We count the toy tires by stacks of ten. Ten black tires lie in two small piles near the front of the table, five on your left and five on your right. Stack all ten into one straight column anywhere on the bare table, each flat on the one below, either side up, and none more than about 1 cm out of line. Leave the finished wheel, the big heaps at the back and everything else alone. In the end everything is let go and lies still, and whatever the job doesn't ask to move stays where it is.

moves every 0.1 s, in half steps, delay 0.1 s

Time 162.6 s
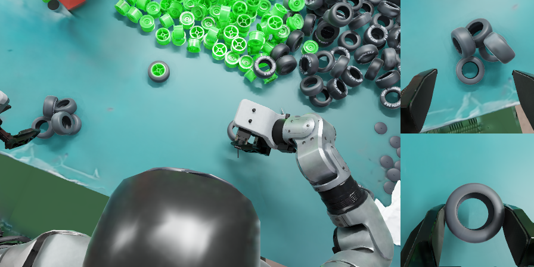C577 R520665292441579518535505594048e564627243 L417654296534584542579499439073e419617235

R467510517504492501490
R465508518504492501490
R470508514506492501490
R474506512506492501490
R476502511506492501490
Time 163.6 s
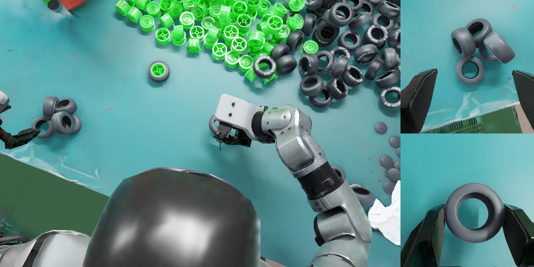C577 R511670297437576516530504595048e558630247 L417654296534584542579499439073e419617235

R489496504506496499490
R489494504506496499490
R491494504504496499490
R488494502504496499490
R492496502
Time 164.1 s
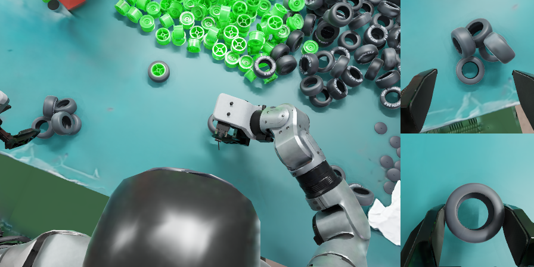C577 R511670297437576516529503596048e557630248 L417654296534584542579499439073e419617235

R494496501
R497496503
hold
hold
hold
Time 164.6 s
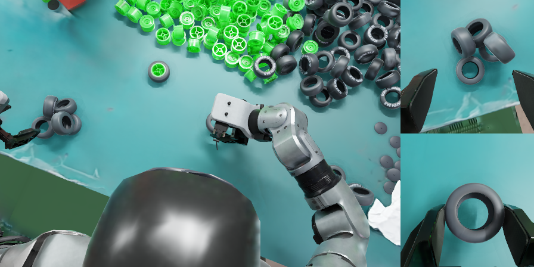C577 R510669297437576516528502596048e557630248 L417654296534584542579499439073e420617234

hold
R493510504 L498524500507500494500
R485520505 L496548499514500489500
R485526507500500498490 L494570499521502483500
R489528506 L494578501525502482500
R497518505 L496554499518502490500
R498518502 L500548500511504494495
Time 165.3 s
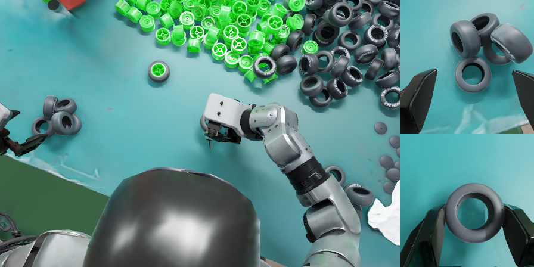C577 R507672298437576516528502596048e554631250 L417664296542574552580497440073e423624233

R500518502 L506550507509504496495
R500518500 L512556508505502495500
R500516500 L513552505
R500514498 L511536504
R502514498 L511528504
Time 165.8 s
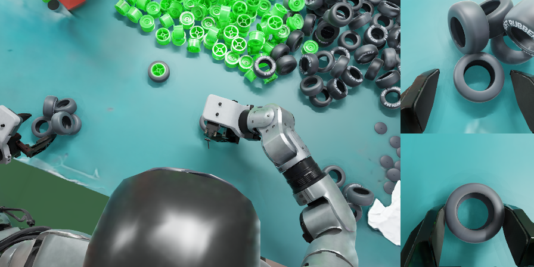C577 R506676299438576517528502596048e553631250 L417675298545568557580498439069e427630237

R502508498500500498525 L510518500498504500469
R501506496500500498525 L508510500498504500469
R499504496498500500517 L508506500498504500483
R499504496 L508504500500502500492
R499504496 L508504500500502500493
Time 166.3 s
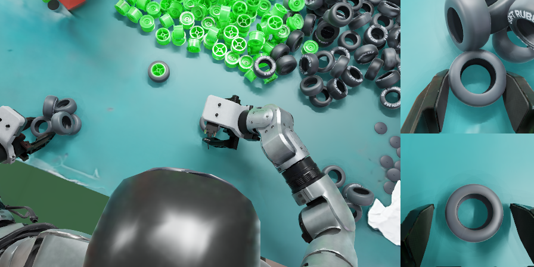C577 R507677299438577517528501596071e552631250 L418677298545569557579498439046e427630239

R499502496 L508504500500504500493
L506504501
R503490497 L503486495
R507478496 L498468492
R514460497 L499434494500508500490
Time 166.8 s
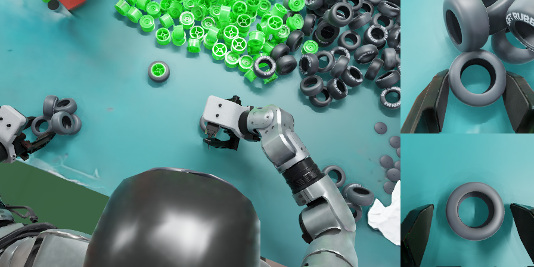C577 R507677299439577517528501596072e553631250 L418677297545570556579499438046e427629239

R516448497 L500404500503514497490
R519438494 L509388504505524497490
R519432494 L517386504505530497490
R510450498 L513422505503520497490
R500472502 L507462503503508497490e487476499
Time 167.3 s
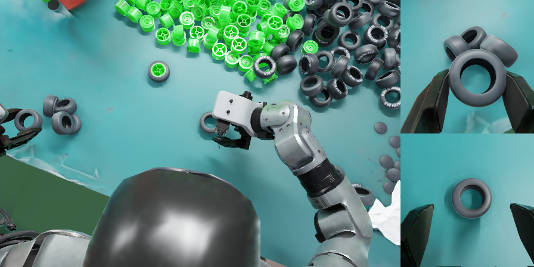C577 R511666298439577517528501596072e558629249 L419658297552570548568499427046e422623236

R498490502 L502486500e493486495
R501492504 L500490502
R500494502 L501490504
R500494502 L499492504
R500496502 L499492504
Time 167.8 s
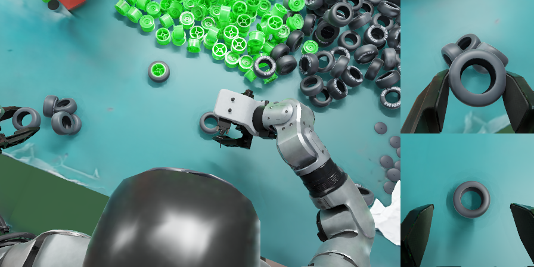C577 R511664298438577517528502596072e558628249 L420656296555569547567498426046e421620235

L497494503
L498496500
hold
hold
hold
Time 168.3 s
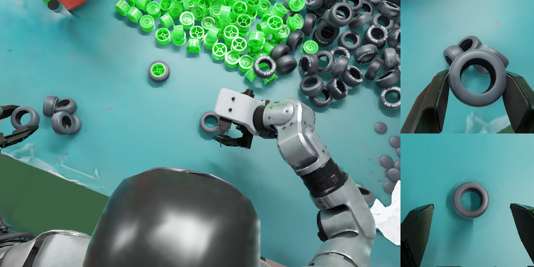C577 R511664298438577517528501596072e559628249 L419655297555569548567499426046e421620235

hold
R522494489495508497500 L524502499500506500490
R546490476491516496500 L551504499500514500490
R564486466489522494500 L573506497498520500490
R566486464487524497500 L583510495498524500490
R560486467487522497500 L578510494498522500490
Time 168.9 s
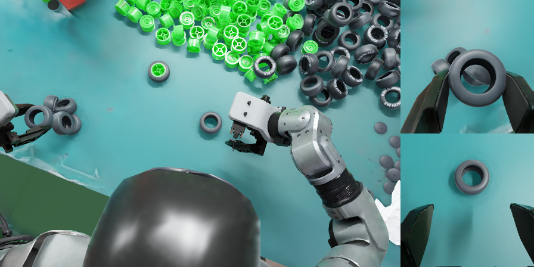C577 R520662294443580519537505593072e563626245 L428655297558569544561500420046e421620234

R562486464487522497500 L579510496498522500490e498496498
R566486464487524495500 L581510495498522500490e499496504
R564488464487524495500 L580512493498522498490
R564488466487524497500 L580512493498522498490
R570488463485526497500 L583512495498522500490
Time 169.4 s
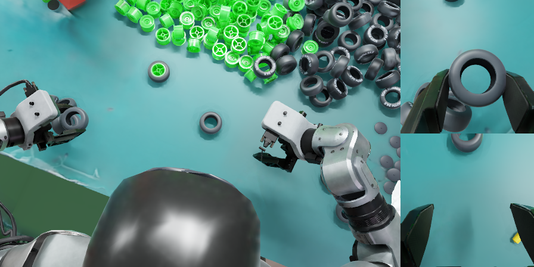C577 R535659286449584520553512584072e570623236 L445656296564570533547500412046e421621235

R568490465487524497500 L578512494498522500490
R568490465487524495500 L578516492498522500490
R570490465487526495500 L578518492498522502490
R568490465487524495500 L574518492498522502490
R570492465487524495500 L574520492499522504490
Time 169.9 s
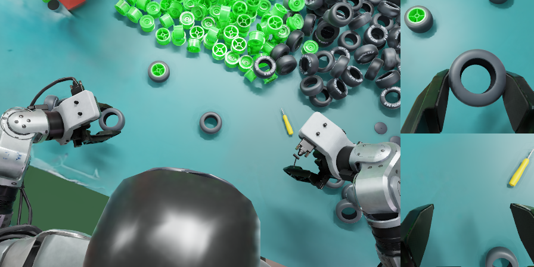C577 R550657278456588520568518571072e574618228 L462658296569569523532500405046e423623240

R574494464487526495500 L576522492499522504490
R573496466487526495500 L574524490497522503490
R573494466487526495500 L574526490497522503490
R573496466487526495500e510458471 L572526491497522503490
R569498467489524494500e509458474 L565526490499520504490
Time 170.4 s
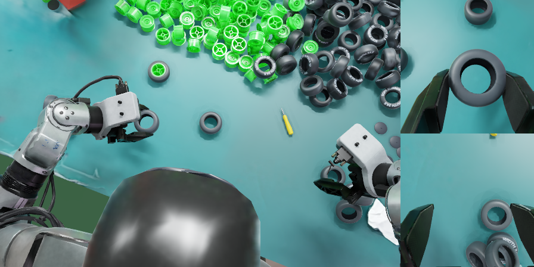C577 R564655270463591517580522556072e577612221 L479661295572569511515500401046e426627248

R548498477493518495500 L543522493499514504490
R539498483495514497500 L536520494499512504490
R539498483493514497500 L532514497501510504490
R539500480493514497500 L533512499500510502490
R535502480493512495500 L526510499500508502490
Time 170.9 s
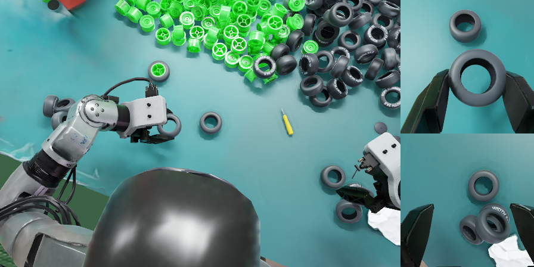C577 R574654265466593516586523546072e578607217 L489664294572570503505499400046e431630254

R529502484493510495500e503478493 L523508501500508502490
R528500486495508495500e503476497 L518508500500506502490
R523502485494508499500 L518506500502506502490
R521504485494508499500 L518506500502506502490
R524502487495508497500 L521504502502508502490
